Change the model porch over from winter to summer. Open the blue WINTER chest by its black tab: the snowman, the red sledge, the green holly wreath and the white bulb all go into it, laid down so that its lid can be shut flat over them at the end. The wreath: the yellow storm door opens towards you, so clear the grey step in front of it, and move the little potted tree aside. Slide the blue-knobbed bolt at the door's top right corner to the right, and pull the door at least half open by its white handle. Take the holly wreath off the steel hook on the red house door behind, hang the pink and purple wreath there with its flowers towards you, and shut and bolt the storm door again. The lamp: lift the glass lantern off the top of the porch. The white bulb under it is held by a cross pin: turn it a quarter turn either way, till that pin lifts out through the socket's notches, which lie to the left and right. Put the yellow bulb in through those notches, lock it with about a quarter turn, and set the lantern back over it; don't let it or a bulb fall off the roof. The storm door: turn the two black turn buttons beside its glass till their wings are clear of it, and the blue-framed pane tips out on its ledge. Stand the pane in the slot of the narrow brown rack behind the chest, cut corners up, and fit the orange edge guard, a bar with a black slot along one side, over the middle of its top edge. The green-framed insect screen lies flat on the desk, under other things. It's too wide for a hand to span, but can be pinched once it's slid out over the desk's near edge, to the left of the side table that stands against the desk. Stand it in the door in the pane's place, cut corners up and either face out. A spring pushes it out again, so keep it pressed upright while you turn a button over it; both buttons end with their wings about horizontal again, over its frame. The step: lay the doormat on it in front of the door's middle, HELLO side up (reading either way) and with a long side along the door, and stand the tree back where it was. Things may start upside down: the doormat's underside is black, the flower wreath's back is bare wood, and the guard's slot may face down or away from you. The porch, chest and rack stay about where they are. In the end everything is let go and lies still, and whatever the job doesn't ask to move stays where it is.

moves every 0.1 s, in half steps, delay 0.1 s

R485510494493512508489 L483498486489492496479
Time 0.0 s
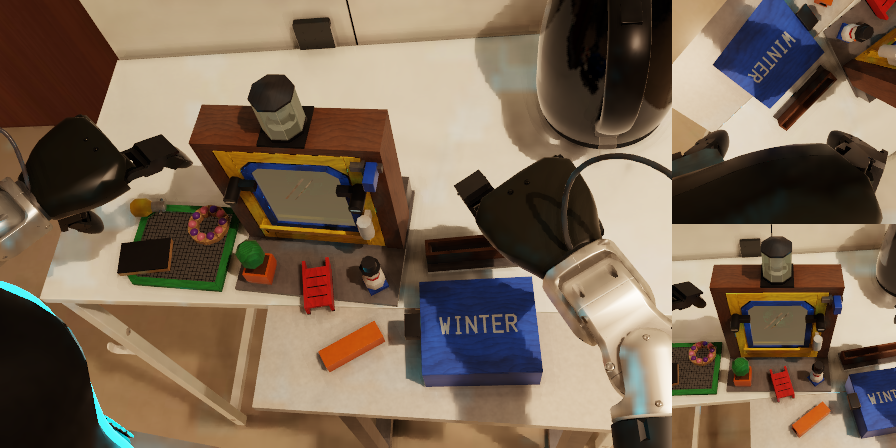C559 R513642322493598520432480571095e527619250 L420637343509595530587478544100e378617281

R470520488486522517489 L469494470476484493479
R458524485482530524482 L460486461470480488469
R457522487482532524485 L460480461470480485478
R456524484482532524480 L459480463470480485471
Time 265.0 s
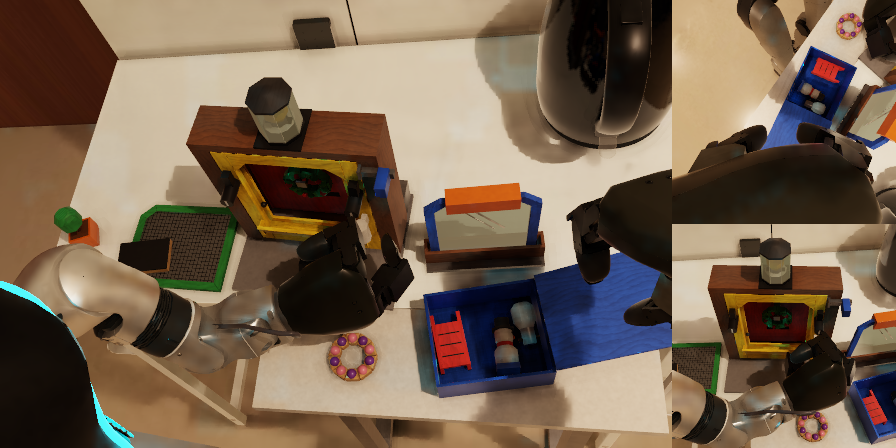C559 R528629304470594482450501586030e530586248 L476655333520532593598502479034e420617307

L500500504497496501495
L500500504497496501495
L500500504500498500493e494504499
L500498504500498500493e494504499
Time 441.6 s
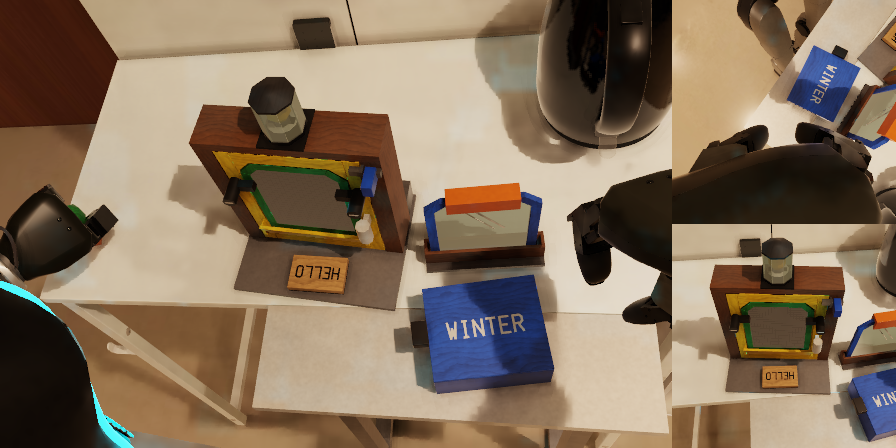C559 R528629304470594482450501587027e530586248 L384664351470572563591502541023e380612288

hold
hold
L500482500
L503464499
L533466491500506500490
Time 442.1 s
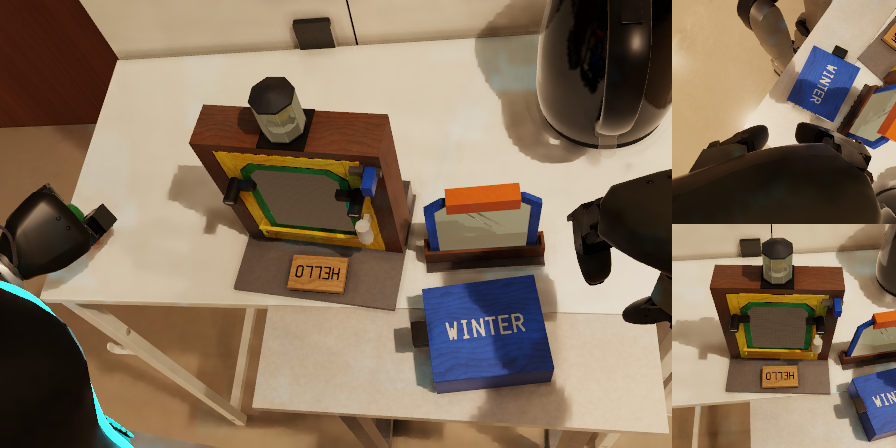C559 R528629304470594482450501587027e530586248 L383662350469572562591503541023e379610288

L564476486501510498490
L566486485502512497490
L566490482503512499490
L569494480502512501490
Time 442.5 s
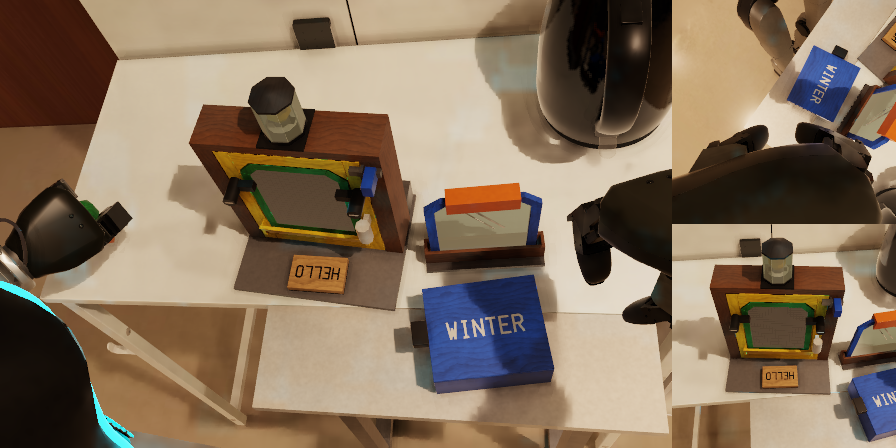C559 R528629304470594482450501587027e530586248 L393659348473573564593502536023e377607286

L577494478502514501490
L579496474500514500490
L579496474502514501490
L586496475503514499490
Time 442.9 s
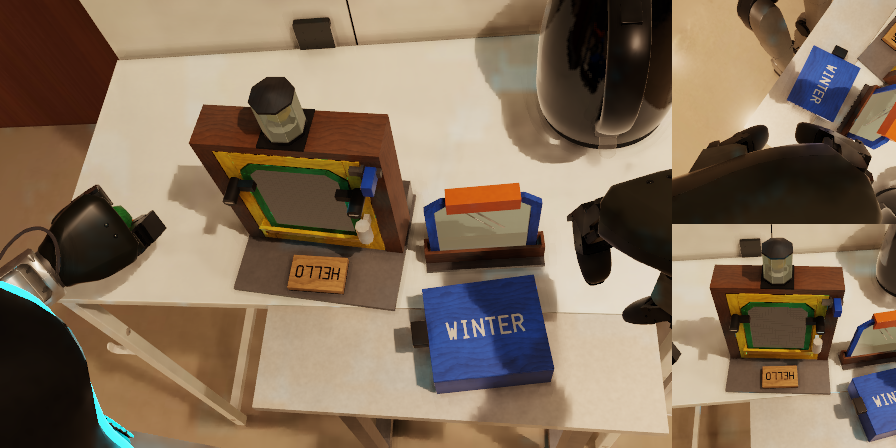C559 R528629304470594482450501587027e530586248 L406658344477573565596504529023e377607286

L587494476503516499490
L586492475503516499490
L586492475503516499490
L587494474503516499490
